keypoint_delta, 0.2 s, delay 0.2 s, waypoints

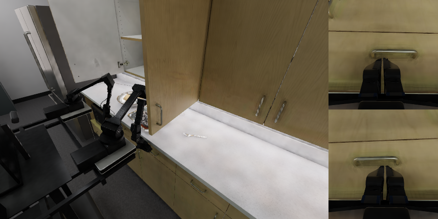R -116 867 822, 36 87 35, -70 0 71, 3. L -409 868 1098, 35 85 39, -74 0 67, 2. Camera 780, 0 52 85, 100 0 0

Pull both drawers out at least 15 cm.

R510528510497500503503500497 L507527513501502495495502501
